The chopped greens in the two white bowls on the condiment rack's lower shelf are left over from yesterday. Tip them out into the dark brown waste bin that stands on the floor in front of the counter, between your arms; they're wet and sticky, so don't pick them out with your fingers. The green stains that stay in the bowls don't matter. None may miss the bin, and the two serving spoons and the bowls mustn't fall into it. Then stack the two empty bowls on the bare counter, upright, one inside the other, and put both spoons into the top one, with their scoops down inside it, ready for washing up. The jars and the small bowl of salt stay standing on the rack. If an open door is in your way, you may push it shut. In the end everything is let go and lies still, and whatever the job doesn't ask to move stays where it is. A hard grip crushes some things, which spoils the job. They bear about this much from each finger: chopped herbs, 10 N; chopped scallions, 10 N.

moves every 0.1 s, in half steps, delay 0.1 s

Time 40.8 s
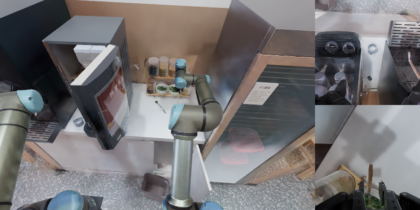C546 R557708489515597520420524445028 L361631379503586551400500504088

R510548510
R508542510
R506530506
R502514504502500502472
R502506502502500502472
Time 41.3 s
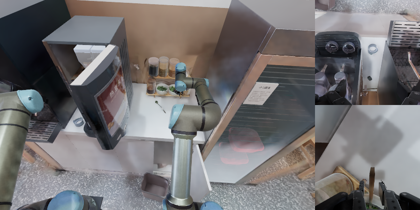C546 R559716490515597520420524445027 L361631379503586551400500504088

R500502500500500500474
R500496500500500500489
R500496500500500500495
R498500500500500500495
R500498500500500500495
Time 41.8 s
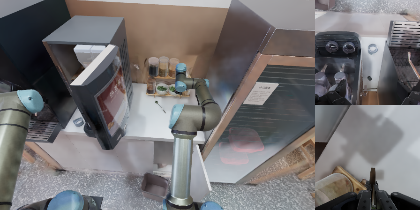C546 R559716491515597520420523445006 L361631379503586551400500504088

hold
hold
hold
hold
R500486496
R500470492
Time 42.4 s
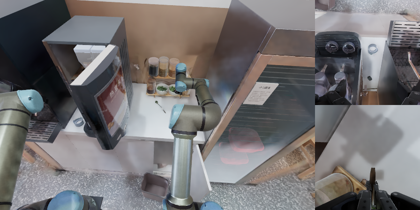C546 R559716491515597520420523445006 L361631379503586551400500504088

R493452476
R486448463500502502495
R463464428498502508495
R442482407495504512495
R429506391495502514495
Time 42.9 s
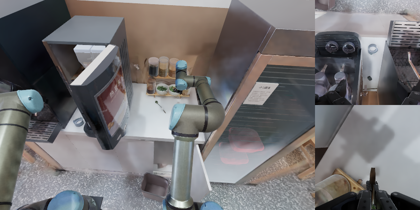C546 R555708481512597519418521446006 L361631379503586551400500504088

R429518397495504514495
R446550423498502510495
R460572454498502508495
R482600493
R494616510
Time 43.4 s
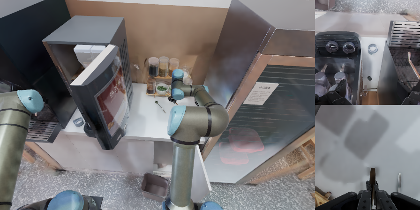C546 R543716464505599516416513447006 L361631379503586551400500504088

R501606518
R500588510
R500560504
R500546500
R500522500500500500517
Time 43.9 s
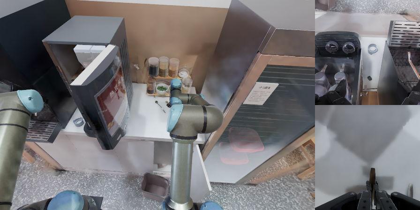C546 R542736466504599516416512447006 L361631379503586551400500504088

R500512500500500500517
R500504500500500500517
R500504500500500500505
hold
hold
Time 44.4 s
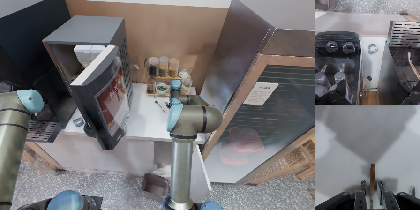C546 R542738466504599516416512447023 L361631379503586551400500504088

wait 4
R500486500
R500472500
R498432504
R494400508504500502500
R475388529514496511500
R456400544521490517500
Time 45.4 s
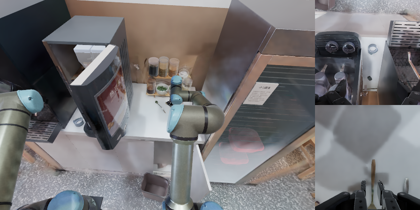C546 R541727467503599516416512447022 L361631379503586551400500504088

R435414573533486526500
R424424585539484532500
R413430596544482536500
R414434594542480536500
R416446592541482532500
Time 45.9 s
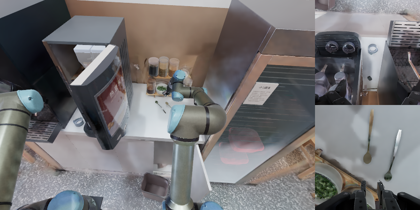C546 R525709484479589541420509440022 L361631379503586551400500504088

R418458590537484530500
R432492577527488523500
R443516563519492517500
R466530538510496508500
R479524523
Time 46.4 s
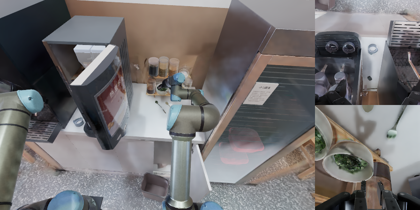C546 R510705501458571556425508434022 L361631379503586551400500504088

R494512508
R496504504
hold
hold
hold
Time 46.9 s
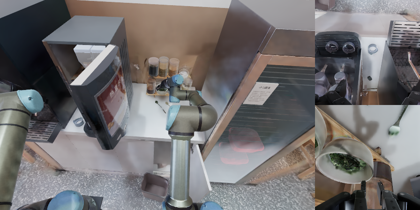C546 R508708503458570557425508434022 L361631379503586551400500504088

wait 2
R500512502
R500524504
R498540506
R496548506
R496544504
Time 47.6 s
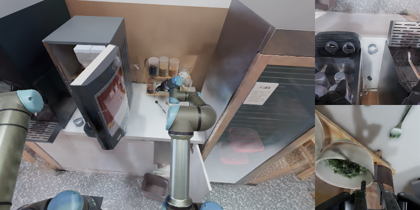C546 R508712504458570557425508434022 L361631379503586551400500504088

R498534504
R500516502500500500478
R500506502500500500478
R500500500500500500480
R500500500500500500494
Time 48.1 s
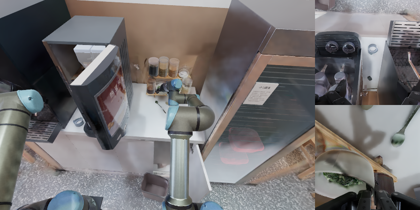C546 R508718504458570557425508434006 L361631379503586551400500504088

R500500500500500500494
R500500500500500500494
R500486498
R500474498
R497462478
R494456458
R488456415
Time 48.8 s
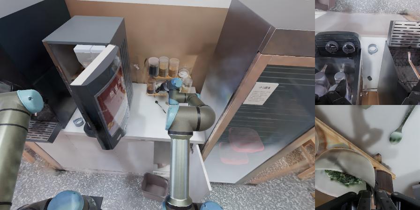C546 R507714502458571557425508434006 L361631379503586551400500504088

R483454391
R484456365498498498494
R487456359498496496494
R495466352494490494494
R499472350494486492494
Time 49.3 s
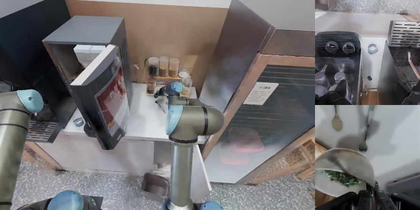C546 R504706475458572555426508433006 L361631379503586551400500504088

R509484350490480490494
R515488353488478489494
R519494353487474487494
R519496353485474485494
R521498353485472485494
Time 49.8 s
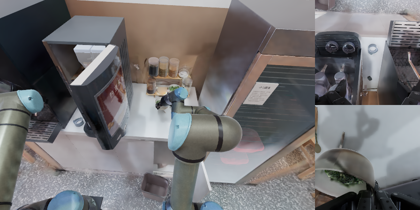C546 R507704442456580541439507421006 L361631379503586551400500504088

R523498353485474485494
R525498353485472485494
R523498353485472485494
R523500353485472485494
R523500353485474485494
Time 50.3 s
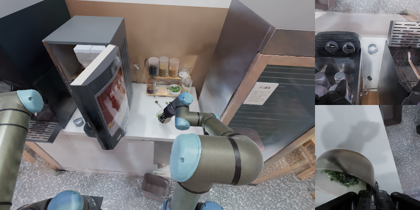C546 R511704408459589520458502409006 L361631379503586551400500504088

R523502353485474485494
R523502353485472485494
R527514355485470483494
R529522359485468483494
R534548369485468481494
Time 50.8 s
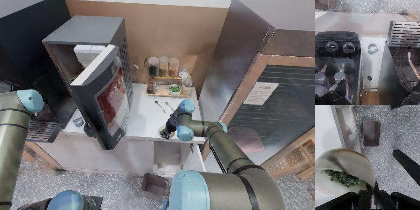C546 R517706375468595501479494402006 L361631379503586551400500504088

R538564378487466479494
R543592400489466477494
R546604418491464478494
R546624448491466480494
R546632462493468480494
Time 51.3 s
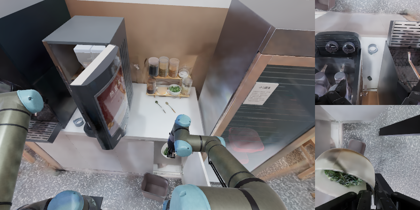C546 R526724351487598485504486401006 L361631379503586551400500504088

R545638482495470482494
R545638488497472482494
R544640496497472482494
R544642494497472482494
R542634496497472482494
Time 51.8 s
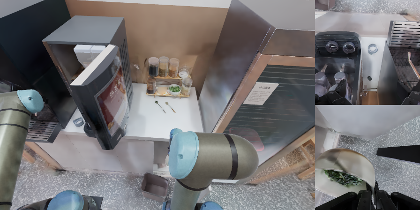C546 R536755348505598481524480405006 L361631379503586551400500504088

R540626496497474484494
R532604496497480486494
R526586497498484490494
R518554499498490494494
R512536501498492496494
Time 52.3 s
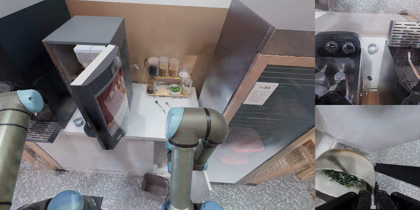C546 R544780347519596481537475410006 L361631379503586551400500504088

R506514500
R502506500
hold
hold
R498512500502500498494
R498526500502500494494
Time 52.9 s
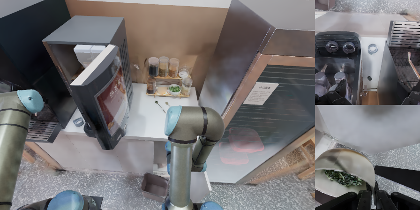C546 R545783347521596481539474411006 L361631379503586551400500504088

R494562500503498488494
R492586500503498482494
R488620497503496476494
R486634497503498472494
R484646497503496470494
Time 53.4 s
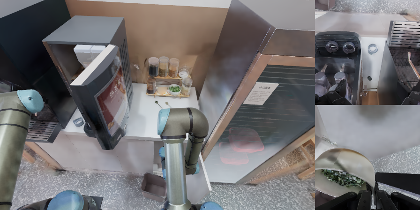C546 R543801347533593484537471411006 L361631379503586551400500504088

R484646497505496470494
R486646497505496472494
R486646497505498472494
R486642497503498470494
R484640497503496468494
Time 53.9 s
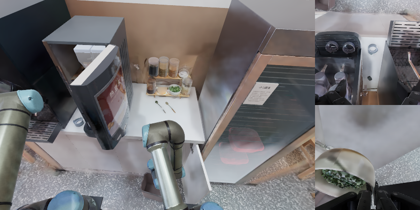C546 R540834347554584488532467411006 L361631379503586551400500504088

R480612495504496462494
R476588495506498454494
R468546497507500442494
R464528496507500436494
R462510496507500432494
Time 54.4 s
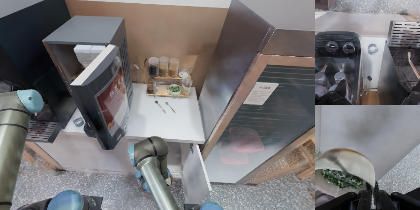C546 R535855346580560492520461410006 L361631379503586551400500504088

R464512494509498434494
R468508495507498444494
R474508495506498454494
R484504497503500468494
R490504498503500478494
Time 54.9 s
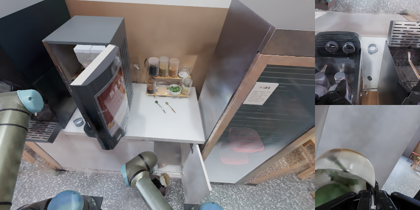C546 R527857345598520495503460408006 L361631379503586551400500504088

R496500498500500490494
hold
hold
hold
hold
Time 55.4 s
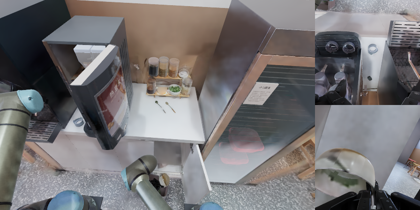C546 R526857345599513495500461408006 L361631379503586551400500504088

hold
hold
R504500500500500508494
R510498500499500516494
R524492503496500536494
R532488507494502550494
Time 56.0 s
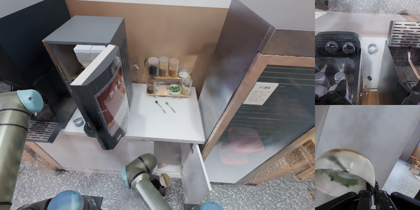C546 R528857345598520495503461408006 L361631379503586551400500504088

R544480506491502564494
R530484507494500546494
R534476508496500552494
R534454508495500558494
R546420506493500572494
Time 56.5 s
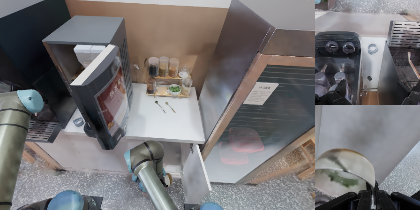C546 R536853345582557493519461410006 L361631379503586551400500504088

R536388508493500562494
R528372507494500552494
R522358507496500544494
R518356507496500540494
R514354507498504538494
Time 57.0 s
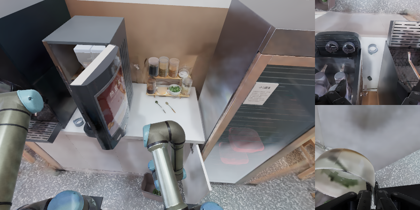C546 R543827346550586488535468412006 L361631379503586551400500504088

R510354506500506538494
R504352508504512536494
R500354508504514534494
R492352510506522532494
R488354509509526530494
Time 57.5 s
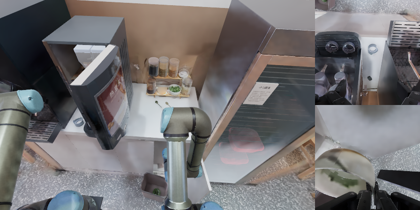C546 R544794347523596486535479409006 L361631379503586551400500504088

R477356511513534529494
R473358511513536527494
R467362510515542525494
R465364512515544523494
R461366510517548521494
